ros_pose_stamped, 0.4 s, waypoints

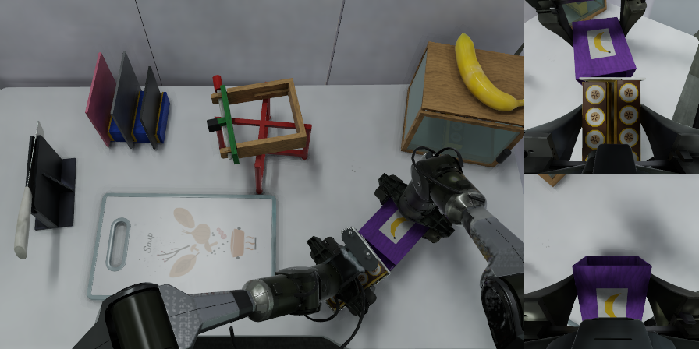R 334 -253 77, 5 -4 -100, -69 -73 0, 90. L 230 -147 74, 34 -50 -80, -83 -56 0, 83. Camera 5 4 999, 41 2 -91, 2 -100 -2
right_pose: {position: {x: 0.3345, y: -0.2526, z: 0.0766}, orientation: {x: 0.929, y: -0.368, z: 0.030, w: 0.010}}
right_gripper: {position: 0.0903}
left_pose: {position: {x: 0.2296, y: -0.1473, z: 0.0743}, orientation: {x: 0.838, y: -0.445, z: 0.280, w: 0.147}}
left_gripper: {position: 0.0827}

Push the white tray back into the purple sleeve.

right_pose: {position: {x: 0.3354, y: -0.2534, z: 0.0771}, orientation: {x: 0.929, y: -0.369, z: 0.031, w: 0.011}}
right_gripper: {position: 0.0800}
left_pose: {position: {x: 0.2329, y: -0.1484, z: 0.0545}, orientation: {x: 0.839, y: -0.447, z: 0.274, w: 0.145}}
left_gripper: {position: 0.0696}
